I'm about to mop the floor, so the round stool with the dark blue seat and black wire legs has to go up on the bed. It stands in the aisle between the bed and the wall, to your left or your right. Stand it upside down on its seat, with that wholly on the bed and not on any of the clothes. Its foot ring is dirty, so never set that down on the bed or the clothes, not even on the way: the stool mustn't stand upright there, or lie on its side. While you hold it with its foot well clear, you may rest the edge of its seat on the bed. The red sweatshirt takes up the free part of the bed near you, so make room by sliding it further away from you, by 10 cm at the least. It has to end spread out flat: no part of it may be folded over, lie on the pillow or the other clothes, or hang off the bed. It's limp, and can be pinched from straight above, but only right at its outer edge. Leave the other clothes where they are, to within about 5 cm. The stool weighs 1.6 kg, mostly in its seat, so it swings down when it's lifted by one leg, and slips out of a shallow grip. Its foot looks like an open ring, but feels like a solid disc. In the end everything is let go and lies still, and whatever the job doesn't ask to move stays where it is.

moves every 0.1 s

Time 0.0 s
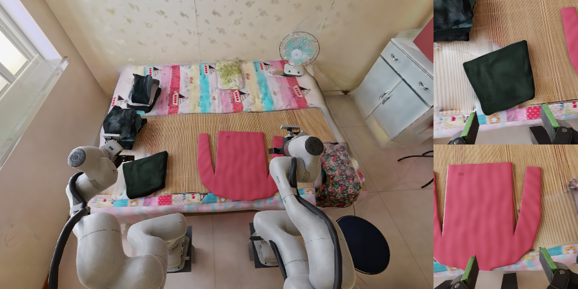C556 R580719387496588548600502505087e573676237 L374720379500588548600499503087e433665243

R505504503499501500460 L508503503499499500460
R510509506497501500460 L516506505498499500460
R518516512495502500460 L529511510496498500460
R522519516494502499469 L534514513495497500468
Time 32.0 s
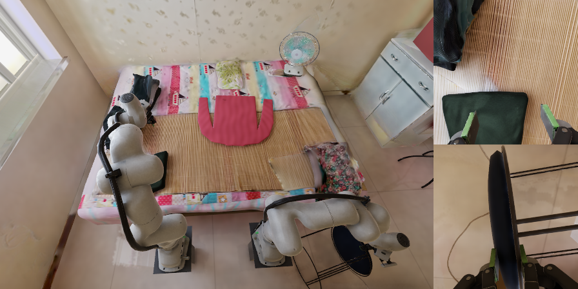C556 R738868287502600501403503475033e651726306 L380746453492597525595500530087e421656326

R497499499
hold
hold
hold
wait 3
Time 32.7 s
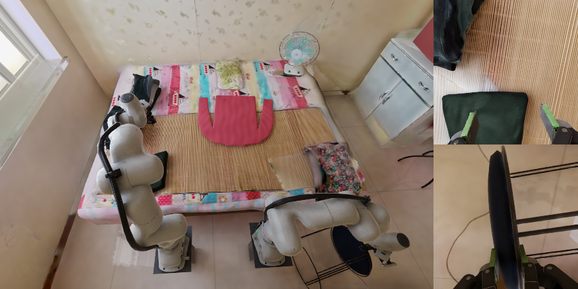C556 R738868287502600501403502475033e651725306 L380746453492597525595500530087e421656326

R500501499500500500535
R500503499500500500535
R502505501499500500535
R502509505499501500527
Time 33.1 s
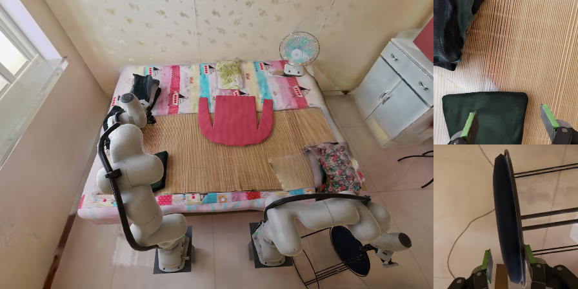C556 R739867287502600501403502475055e651726306 L380746453492597525595500530087e421656326

R502519506499501501517
R503524505500500502508
R502520502
R501518500
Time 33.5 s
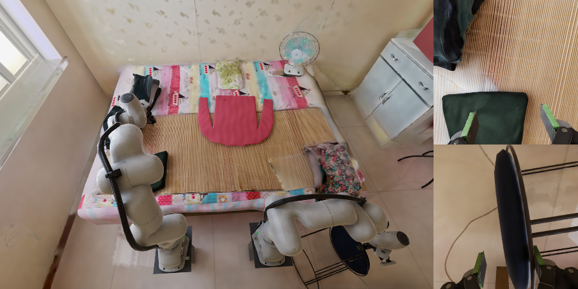C556 R740872289500600500403500475068e651732306 L380746453492597525595500530087e421656326

R499516501
R499518501
R498518501
R498514500
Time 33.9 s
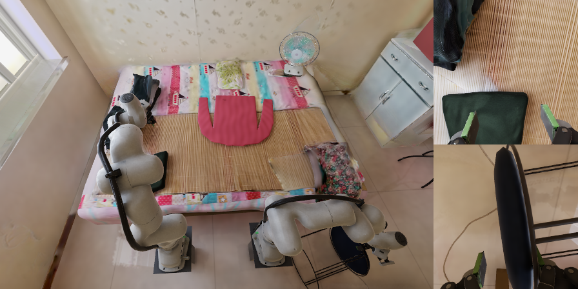C556 R740875289500600500403500475068e651736306 L380746453492597525595500530087e421656326

R499513501
R498515501
R498515501
R498512501500500500460
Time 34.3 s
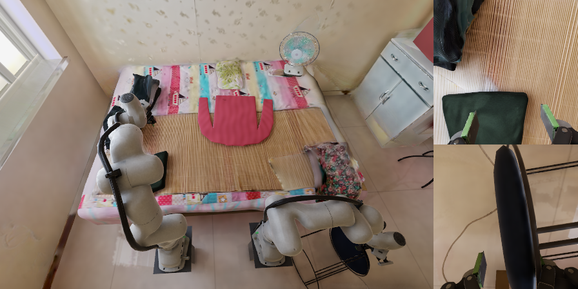C556 R741878289500600500403500475067e651738305 L380746453492597525595500530087e421656326

R498508501500500500460
R498507501500501500460
R498508501500501499460
R498508501500500499460
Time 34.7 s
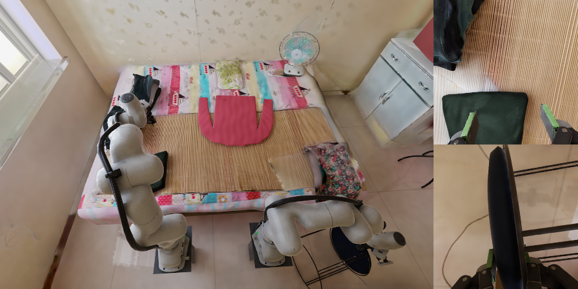C556 R741878289500600500403500476040e651738305 L380746453492597525595500530087e421656326

R498507500500500499460
R498507501500500500460
R498507501500500500460
R498507501
R498507501
R497507500
R497507500
R497507500
R497507500
R497507500
R497507500
R497507500
R497507500
R497507500
R497504500
R497501500
